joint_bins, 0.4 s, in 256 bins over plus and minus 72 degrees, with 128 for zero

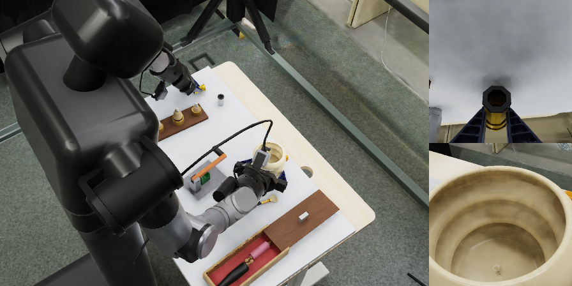R joints -20 -6 19 -48 54 -10 -32, 467 -58 36, 78 43 -45, 49 -87 0, 103. L joints -22 32 -14 -52 56 30 -63, 470 345 24, 53 -11 -84, 21 98 1, 20. Camera -134 -641 1369, 32 47 -83, 83 -56 0

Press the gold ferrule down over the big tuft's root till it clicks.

139 111 149 101 125 142 144 255 147 148 98 102 149 81 164 0
